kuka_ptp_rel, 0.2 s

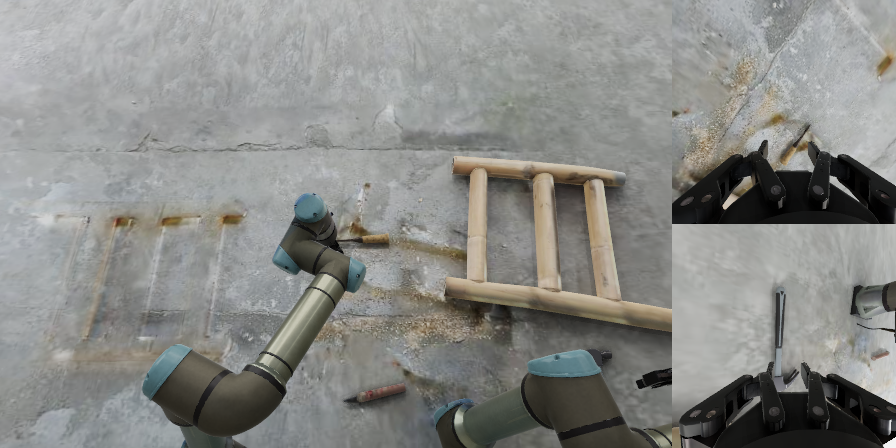R joints 15 -70 87 -87 -88 -84, 267 -736 177, -6 37 -93, -14 92 37, 45. L joints 64 -74 89 -116 -91 29, 635 108 250, 17 -9 -98, 81 58 9, 66. Camera -18 -14 1530, 49 7 -87, 3 -100 -7

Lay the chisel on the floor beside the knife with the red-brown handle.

R: PTP_REL {A1 -0.06, A2 -2.79, A3 -1.79, A4 1.55, A5 -0.22, A6 0.39}
L: PTP_REL {A1 -0.94, A2 8.04, A3 -8.90, A4 3.80, A5 -0.11, A6 6.54}
L: GRIP(67.2)
